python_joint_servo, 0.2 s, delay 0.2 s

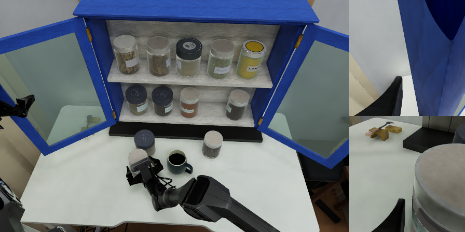R joints 61 161 -92 40 -48 -18, 360 162 64, 79 49 -37, 52 -85 -1, 93. L joints 53 83 -65 -75 53 102, 372 492 454, 92 -9 -39, -15 -98 -13, 99. Camera -90 4 965, 62 2 -79, 4 -100 0
right.servo_j([1.070, 2.810, -1.597, 0.699, -0.842, -0.316])
right.gripper.move(0.093)
left.servo_j([0.917, 1.456, -1.130, -1.301, 0.920, 1.775])
left.gripper.move(0.099)

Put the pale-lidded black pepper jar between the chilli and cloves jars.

right.servo_j([1.063, 2.813, -1.609, 0.683, -0.826, -0.321])
right.gripper.move(0.088)
left.gripper.move(0.100)
